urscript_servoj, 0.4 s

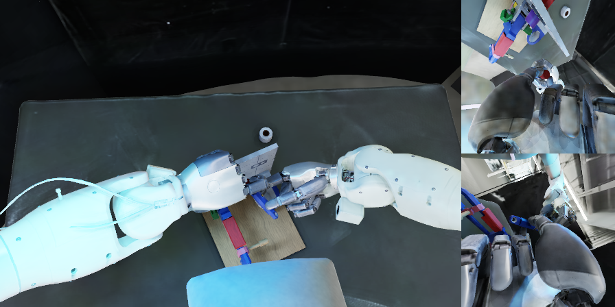R joints 107 -47 -42 99 5 32 3, 342 -25 257, -54 83 17, -35 -40 84, 13, tips -39 -85 195, -36 -104 194, -20 -77 98, -1 -80 91, 17 -86 81. L joints 138 -47 -52 123 -113 -21 -2, 375 9 290, 34 -39 -86, 34 -80 50, 17, tips -43 85 193, -43 111 194, -20 75 101, 1 78 94, 18 84 83. Camera 176 51 1037, 33 -2 -94, -6 -100 0
servoj([1.8716, -0.8267, -0.7417, 1.7301, 0.0816, 0.5604, 0.0599]) # right
rq_move(219) # right
set_thumb([-0.039, -0.085, 0.195]) # right
set_index([-0.036, -0.104, 0.194]) # right
set_middle([-0.020, -0.077, 0.098]) # right
set_ring([-0.001, -0.080, 0.091]) # right
set_little([0.017, -0.086, 0.081]) # right
servoj([2.4114, -0.8164, -0.9117, 2.1416, -1.9729, -0.3731, -0.0366]) # left
rq_move(209) # left
set_thumb([-0.043, 0.085, 0.193]) # left
set_index([-0.043, 0.111, 0.194]) # left
set_middle([-0.020, 0.075, 0.101]) # left
set_ring([0.001, 0.078, 0.094]) # left
set_little([0.018, 0.084, 0.083]) # left

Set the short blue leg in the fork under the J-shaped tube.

rq_move(255) # right
servoj([2.4133, -0.8166, -0.9118, 2.1416, -1.9725, -0.3729, -0.0360]) # left
rq_move(166) # left
set_thumb([-0.046, 0.079, 0.196]) # left
set_index([-0.045, 0.116, 0.196]) # left
set_ring([0.000, 0.078, 0.094]) # left
